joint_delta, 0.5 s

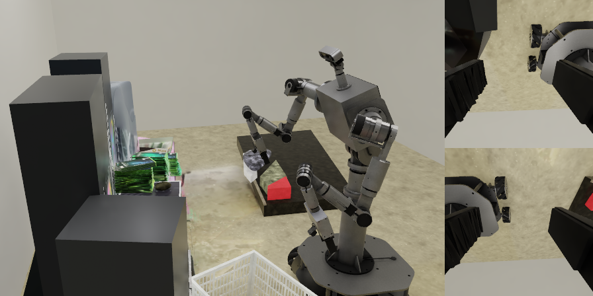R joints 124 -77 -53 -107 10 146 -8, 375 -450 -7, -37 0 -93, -3 -100 1, 72. L joints 49 90 -101 -112 -18 148 -25, 371 448 0, -39 1 -92, -3 -100 1, 72. Base. Camera 996 1724 883, -16 -93 -34, -99 17 0

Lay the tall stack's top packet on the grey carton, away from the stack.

B525497517
